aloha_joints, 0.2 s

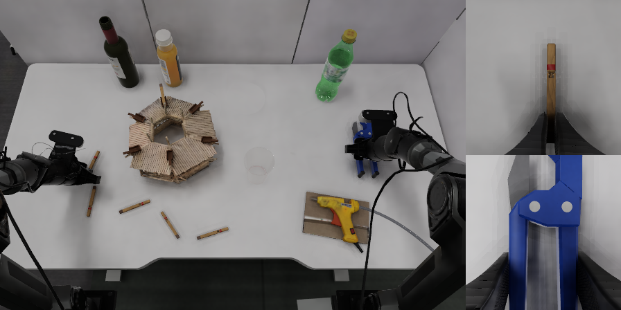R joints -9 113 -57 6 20 -13, 399 -357 21, 38 0 -92, -1 -100 -1, 48. L joints 20 103 -42 -47 18 76, 327 369 18, 35 -10 -93, -26 -97 0, 6. Camera -5 -8 859, 42 0 -91, 1 -100 0
[0.344, 1.796, -0.727, -0.817, 0.311, 1.320, 0.06, -0.152, 1.973, -1.000, 0.096, 0.342, -0.233, 0.48]

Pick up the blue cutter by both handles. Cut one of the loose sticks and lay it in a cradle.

[0.347, 1.742, -0.812, -0.715, 0.466, 1.125, 0.00, -0.101, 1.873, -0.984, 0.085, 0.424, -0.171, 0.47]
